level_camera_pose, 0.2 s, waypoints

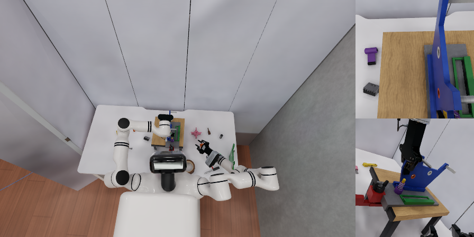R 148 1246 494, -63 35 69, 50 -50 71, 28. L -60 1252 554, 2 96 27, 100 0 -6, 8. Camera 1465, 0 88 48, 100 0 0
R537812373437535569550450571028 L485813388502596527600500494008

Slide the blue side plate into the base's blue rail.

R537812373437535569550450571027 L485813386501596529600500495000
